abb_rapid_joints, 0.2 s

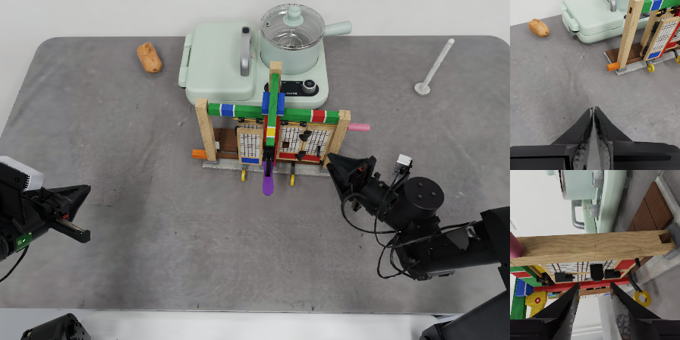R joints 10 96 17 73 -31 88, 352 -150 104, 76 63 -14, -12 -7 -99, 30. L joints 23 39 42 -46 39 30, 236 285 201, 75 -34 -57, -41 -91 0, 0. Camera -2 -1 702, 49 1 -87, 1 -100 0
T_ROB_R: MoveAbsJ [9.6,95.6,16.8,73.3,-31.1,87.8], vmax, fine, tool0;
T_ROB_R: g_MoveTo 30.4;
T_ROB_L: MoveAbsJ [22.8,38.6,41.7,-45.6,39.3,30.1], vmax, fine, tool0;
T_ROB_L: g_MoveTo 0.0;

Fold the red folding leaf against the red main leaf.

T_ROB_R: g_MoveTo 30.9;
T_ROB_L: MoveAbsJ [22.8,38.5,41.8,-45.5,39.4,29.8], vmax, fine, tool0;
